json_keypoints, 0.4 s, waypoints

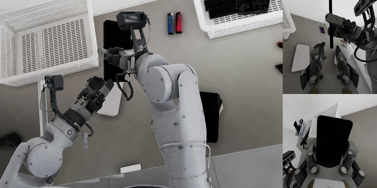R 498 29 214, 58 69 -43, 37 -69 -62, 92. L 398 46 206, 83 -51 -23, -26 -72 64, 31. Camera 153 -196 890, 29 19 -94, 6 -98 -19
{"right": {"points": [428.9, -54.9, 265.2, 477.3, 67.1, 248.3, 519.0, -10.1, 179.3]}, "left": {"points": [298.3, 107.2, 234.3, 391.3, 28.1, 222.8, 404.5, 64.6, 190.1]}}

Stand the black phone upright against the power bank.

{"right": {"points": [429.0, -55.0, 265.5, 484.9, 53.2, 236.2, 511.7, 3.8, 192.1]}, "left": {"points": [319.9, 94.2, 230.3, 413.7, 16.9, 217.6, 425.7, 50.2, 188.0]}}
